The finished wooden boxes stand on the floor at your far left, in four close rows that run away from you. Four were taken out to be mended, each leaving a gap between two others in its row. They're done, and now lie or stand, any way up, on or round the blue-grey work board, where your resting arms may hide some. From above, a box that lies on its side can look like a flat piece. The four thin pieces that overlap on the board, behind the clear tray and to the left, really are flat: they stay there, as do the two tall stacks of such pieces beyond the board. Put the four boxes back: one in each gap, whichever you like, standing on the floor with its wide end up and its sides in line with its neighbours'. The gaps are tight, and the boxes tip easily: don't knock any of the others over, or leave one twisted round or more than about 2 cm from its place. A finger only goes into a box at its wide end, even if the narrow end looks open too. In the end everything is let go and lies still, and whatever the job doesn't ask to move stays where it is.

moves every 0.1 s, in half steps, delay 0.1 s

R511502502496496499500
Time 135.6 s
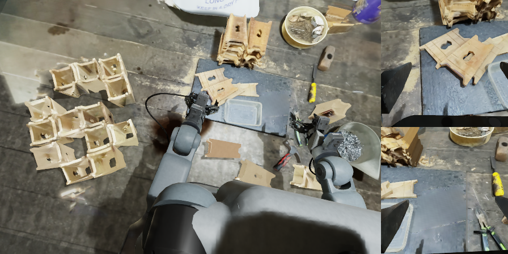C578 R627711311506557582600499494102e631658159 L526716329531557576593496465102e472662188

R523504503493492498500
R547504509488488495500
R558510509482484494500
R571506512482482494500e609466544
R571508512482480494500e618452547
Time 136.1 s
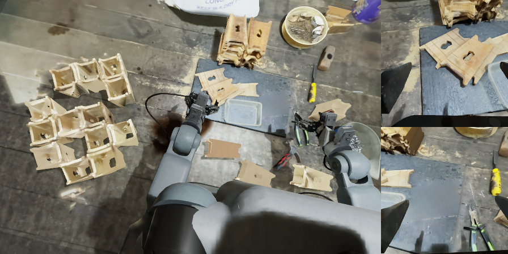C578 R636713312497567575600498506102e644654165 L526716329531557576593496465102e472662188

R575510511481480490500
R568512510480480493500
R571512512480480493500e595436559
R575512511480480493500e594428564
R574514509480480493500
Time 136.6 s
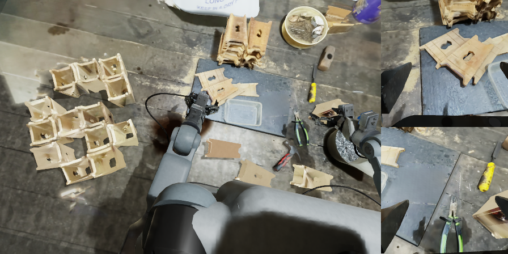C578 R651715314489578562597494524102e667643177 L526716329531557576593496465101e472662188

R572514509480482493500
R574514509480482493500e551444568
R575512511480482493500e546446571
R579512510480482493500
R575512511480480493500
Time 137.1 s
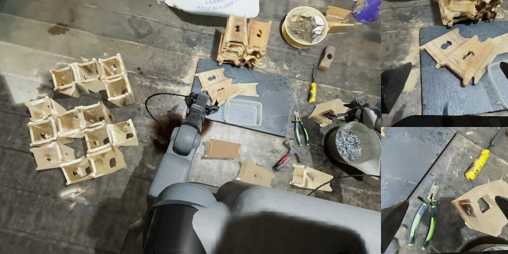C578 R669719316483589542589496545102e680629195 L526716329531557576593496465101e472662188

R575510511482482492500
R567508513484486494500
R546506510489490497500
R537506508491492498500
R532506505491492498500
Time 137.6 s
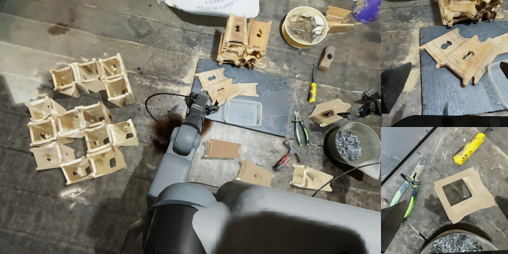C578 R682720317482595528582499557102e682626210 L526716329531557576593496465101e472662188

R528506506491492498500
R524504505493494498500
R520504505496496499500
R511502503
R511502502498498499500e502490516
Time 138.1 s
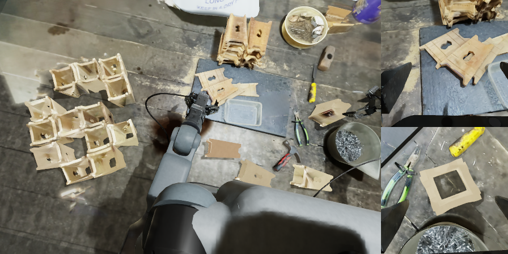C578 R688721318482596522579501561102e682625217 L526716329531557576593496465101e472662188

R513502501496496499500e501488520
R517500502495494497500
R517502504495496497500
R505502503
hold
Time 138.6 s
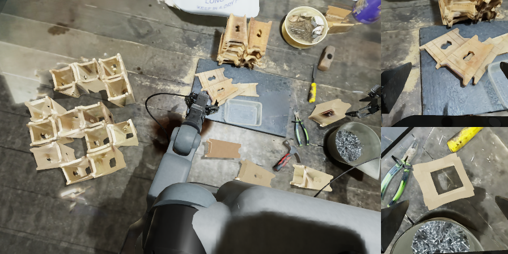C578 R691722319483597518577502563102e682624221 L526716329531557576593496465101e472662188

hold
hold
R498500500497494497500
R494500501496488493500
R485496508493480489500
R479496507490472486500
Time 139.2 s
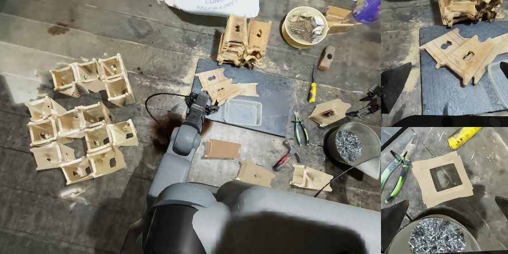C578 R691722318487598513572500569102e681623224 L526716329531557576593496465101e472662188

R475494514489470482500
R476496512489468482500
R476516512490472484500
R482536509492476485500
R488558503494486493500
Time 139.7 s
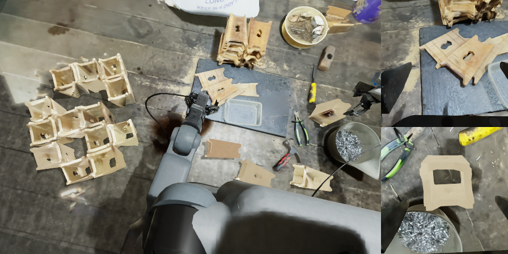C578 R685725320500600503552498585102e678623232 L526716329531557576593496465101e472662188

R498564500
R505542497
R503538495
R500540502
R498544499
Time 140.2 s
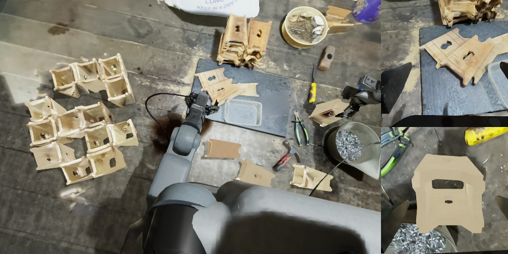C578 R685735321501600502551498586102e675627236 L526716329531557576593496465101e472662188

R501526496
R503520497
R502522500
R498524499
R500520498
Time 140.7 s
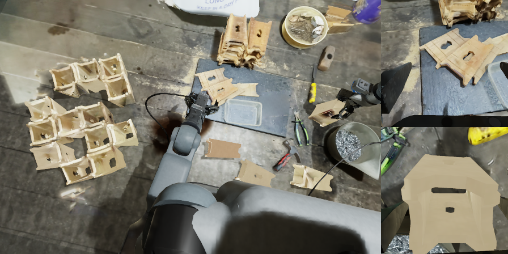C578 R685742321501600502551498586102e672630238 L526716329531557576593496465101e472662188

R500514500
R500514500
R500516500
R500518498
R500514498
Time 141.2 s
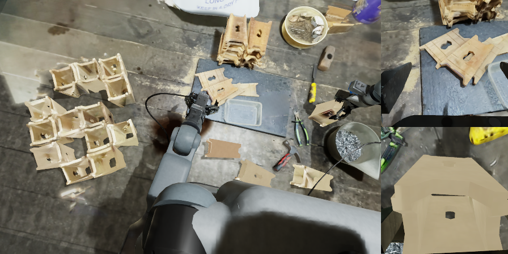C578 R685745321501600502551498586102e670631239 L526716329531557576593496465101e472662188

R500508498500500498460
R500502498500500498460
R498502499500498500460
R498502500500498500460
R500502500500500500460
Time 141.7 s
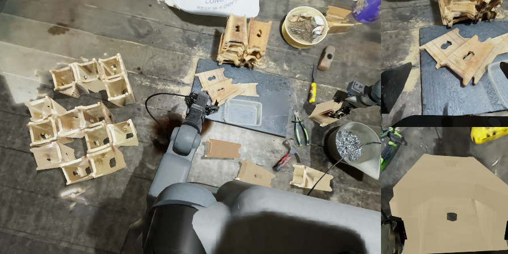C578 R685746321502600502550498586074e670632240 L526716329531557576593496465101e472662188

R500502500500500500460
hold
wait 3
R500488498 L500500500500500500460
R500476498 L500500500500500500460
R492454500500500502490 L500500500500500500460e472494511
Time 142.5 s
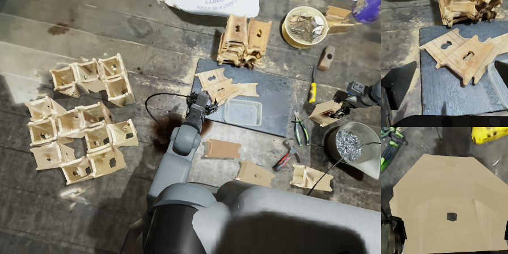C578 R685745320502600501550498586074e671631238 L526716329531557576593496465072e472662188

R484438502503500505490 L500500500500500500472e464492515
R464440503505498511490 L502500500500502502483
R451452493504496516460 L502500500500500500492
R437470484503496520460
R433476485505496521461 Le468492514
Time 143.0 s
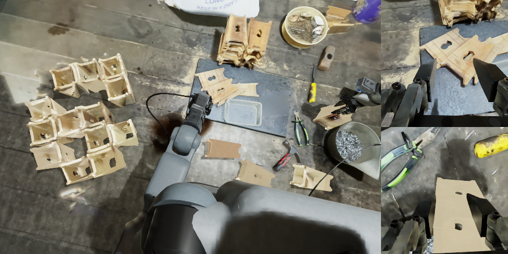C578 R678733319493600503550501587034e676627233 L526716329531558576593497465045e468661189

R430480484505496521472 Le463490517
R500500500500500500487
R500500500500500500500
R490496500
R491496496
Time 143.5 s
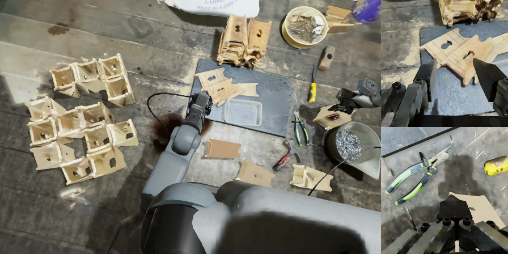C578 R670731317484599505549504587000e678627229 L526716329531558576593497465045e465660191

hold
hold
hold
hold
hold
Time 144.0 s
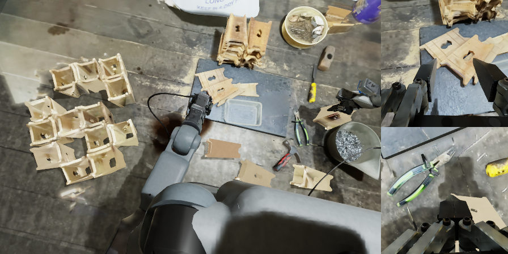C578 R669730317483598505549504587000e678626228 L526716329531558576594497465045e464660191

R506490499500500498540
R514480499499500496540
R529462501498502492540
R537450501500502490540
R548450501499502488540
R555458499499502486540
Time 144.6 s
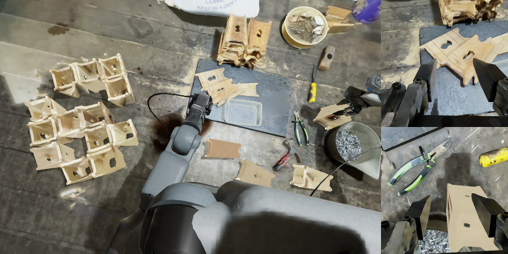C578 R677722316490599504550502587067e680623227 L526716329531558576594497465045e464660191

R549478500499502488534
R539494499498502490521
R530502497498502492509e504484509
R523500501499502494500e504484509
R525500500498502492500
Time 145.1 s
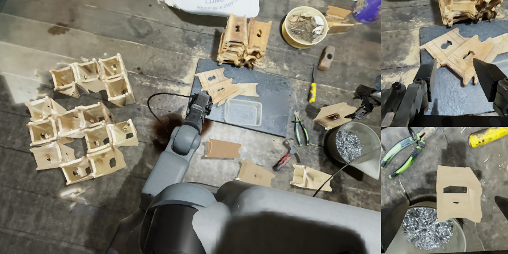C578 R685719316497600502551499586101e682619227 L526716329531558576594497465045e464660191

R516500500
R509502502
R511504502499500496500
R515506503
R513506503501502496500
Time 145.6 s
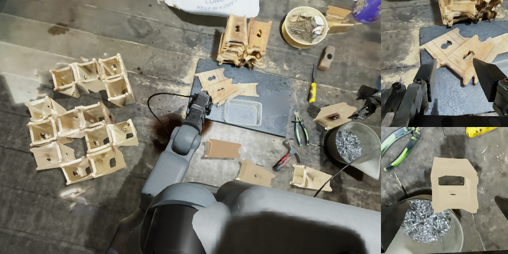C578 R689720315500600501552499586101e682618228 L526716329531558576594497465045e464660191

R511502503
R504502499e503490503
Re503490503
R504498501
R502498501
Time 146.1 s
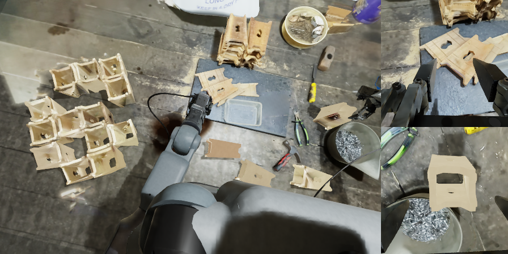C578 R690721315502600502552498585101e682617229 L526716329531558576594497465045e464660191

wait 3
R502510501
R502520501
R502540501
R500554500
R500562498
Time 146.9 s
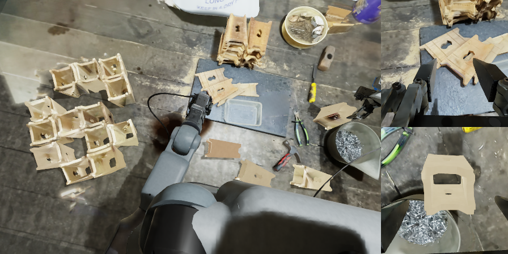C578 R691727316502600502552497585101e680620230 L526716329531558576594497465045e464660191

R500564498
R500542498
R499536496
R500536500
R496538499
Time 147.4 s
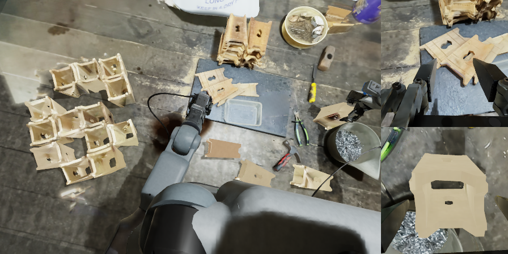C578 R692737317503600502552497585101e677624233 L526716329531558576594497465045e464660191

R498522499
R500518498
R498520499
R496522499
R496520499
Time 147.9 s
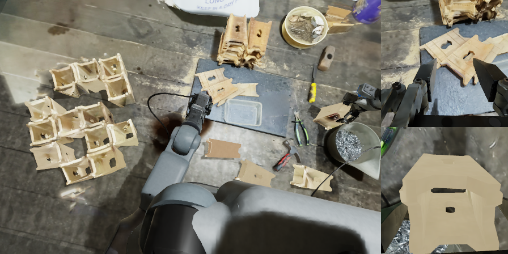C578 R692742317503600502553497585101e675627235 L526716329531558576594497465045e464660191

R498512499
R498512499
R496516501
R496518499
R495512497498498500460
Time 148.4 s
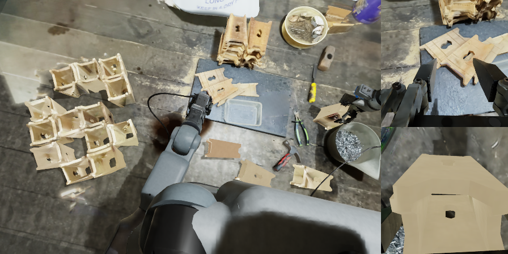C578 R692746317502600502553497585101e673628237 L526716329531558576594497465045e464660191

R498506499498500500460
R496502501500500502460
R497500503500500502460
R498500500500500500460
R498502500500500500460
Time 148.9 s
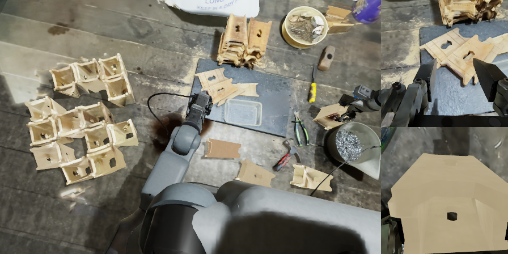C578 R692746316502600501553498585074e673629237 L526716329531558576594497465045e464660191

hold
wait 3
R498488500
R498474500
R493452498501498504490
R487436499
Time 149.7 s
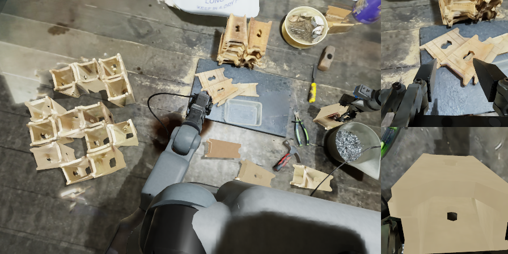C578 R690744316501600501552498585074e674628236 L526716329531558576594497465045e464660191

R465440498503500512490 Le482494511
R441450496504498517490 Le480494511
R436466489505496519490
R435474485505496519490
R430478484505496521490
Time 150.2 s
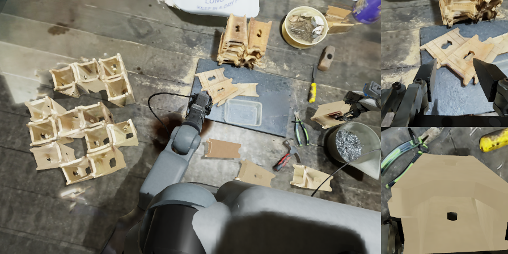C578 R679732314489599504551502586074e680623228 L526716329531558576593497465045e462659192

R430476484505496521490
R432478483503496520490 Le482494511
R431478486503496520490 Le480494511
R431476486505496521490
R432476483505498521490
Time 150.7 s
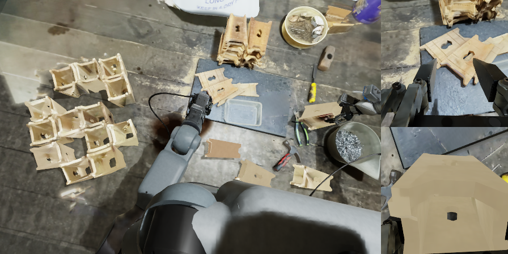C578 R659727310468594507547509588074e682623221 L526716329531558576594497465045e460658194

R434478483503498520490
R433478485503496520490
R431476486505496521490 Le482494511
R434476483505496521490 Le480494513
R434478483505496519490 L496494491501506498500
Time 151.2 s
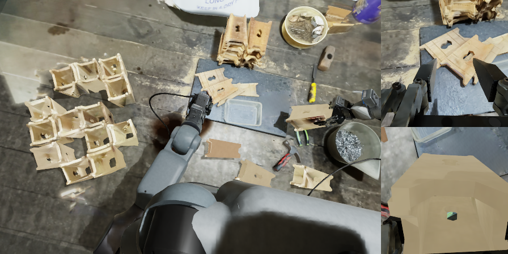C578 R642721306451586510543514589074e683624215 L526716329531558576594497465045e457656194

R433476485503498520490 L493488479501512494500
R430476484503498522490 L483484471501516494500
R432478483505496521490 L484480469501518494500
R434478483505496519490 L484480467501518494500
R435476485505496519490e493518481 L484480467502518491500
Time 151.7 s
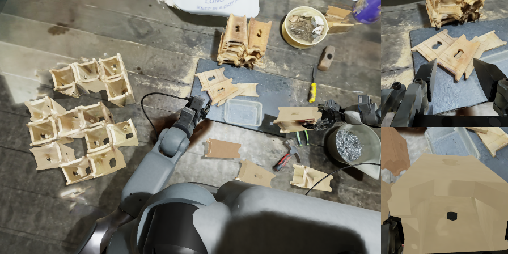C578 R624716302435575511537519591074e682626211 L524711322545554571587491451045e447648193

R433476485505496521490e491522482 L483482465502518491500
R426476485504498524490 L481484465501518494500
R428476482503496522490 L480484468501518494500
R430476484505496521490 L480482470500518492500
R428476484505496521490 L480484468500518492500
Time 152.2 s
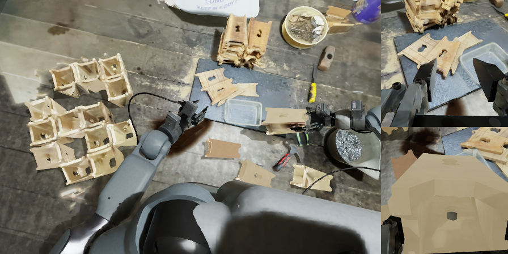C578 R608711299422561512531522592074e680630208 L522705313562548562576485436045e437636191

R428476482503496522490 L482484467501518494500
R428474484503496522490 L482484467501518494500
R429476486505496521490 L482482469500518492500
R428476484505498521490 L480484470500516492500
R428476484503498522490 L480484470500516492500
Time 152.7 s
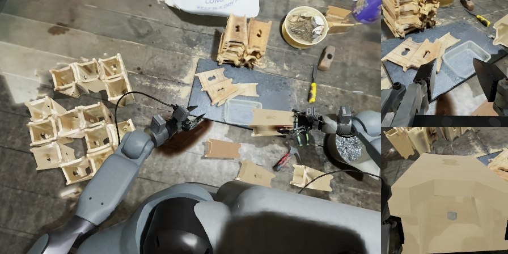C578 R590706295412545512525523594074e677636207 L519700304575542550562481424045e430627192

R430474482503496522490 L482482469500518492500
R430474484505496521490 L481482472501518494500
R430476484505496521490e472538494 L481482474501518494500
R428476484503496522490e468540495 L483482473500518492500
R430474484504496524490 L483482473502516491500
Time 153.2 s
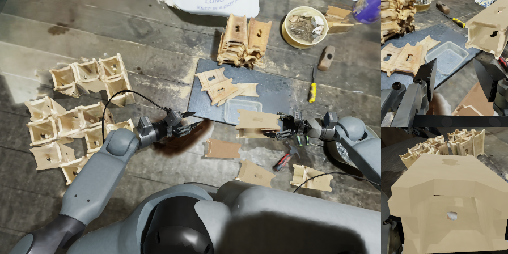C578 R572700291404528511518524595074e671643206 L515694295586535536545477414045e426621194

R434476483503498522490 L483482471502516491500
R432478483503498522490 L483482471500518492500
R430476482503496522490 L482480476500518492500
R430476482503496522490 L484480475502516491500
R432478483505496521490 L484482475502516491500
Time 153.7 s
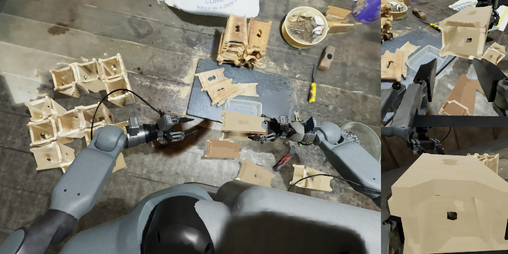C578 R556695288401508509511523597074e663652206 L512689286594527521528476407045e424618197

R434478483505496521490 L486482475500516492500
R441480485503496520490 L487482479501516494500
R460486489501498514490 L489486490501510496500
R467490492500498510490 L490488494501508496500
R469488491502498510490 L494488491501508496500
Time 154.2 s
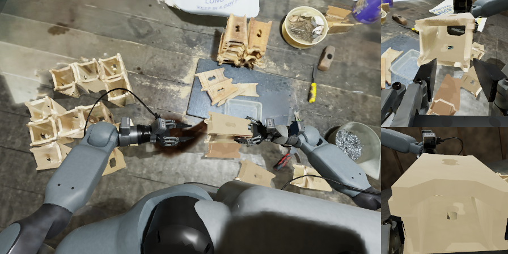C578 R543691285400495507506522597074e655658207 L509685280597522509515475404045e422616200

R469486491502498510490 L494490493501506496500
R477490491500498508490 L495490495501504496500e484476528
R482492494499498506490 L495492497501504496500e481470533
R489494497
R491494496501500504490e486508495 L499498496498502499500
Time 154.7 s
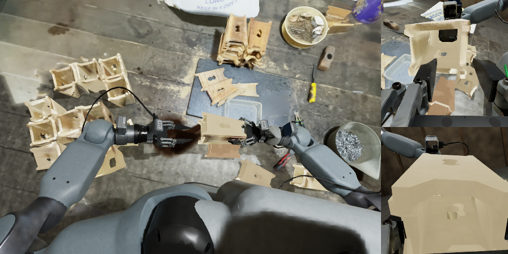C578 R537690283401489506503522598074e651661208 L508683277598519503508476403045e420613205

R489492497501500506490e485510496 L499494494500504498500
R485492496501498506490 L496492493500506498500e487476530
R485492497501498506490 L495492495501506496500e484470537
R489492497 L495496495
R495494497
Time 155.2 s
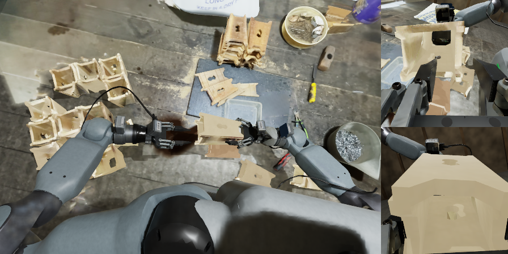C578 R534689283401485506502521598074e648663208 L507682275599517498503476403045e418610209

R500496498 L501498504
R500496498 L502498508
R500496498 L502498508
R500496500 L501498506
L499498506
L499498504
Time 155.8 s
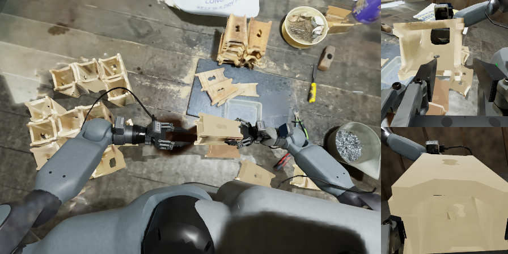C578 R534688282401484505502521598074e648663208 L507681274599517498502476403045e418609209

hold
hold
hold
L510502500
L518502500
L536502495
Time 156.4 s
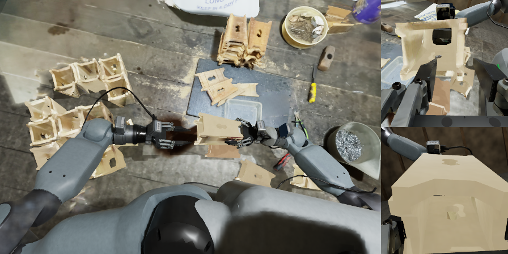C578 R534688282401484505502521598074e648663208 L508682275599517499503476403045e418609210

L546504495e496498519
L552504494e497502521
L552506494
L544506495
L536502497
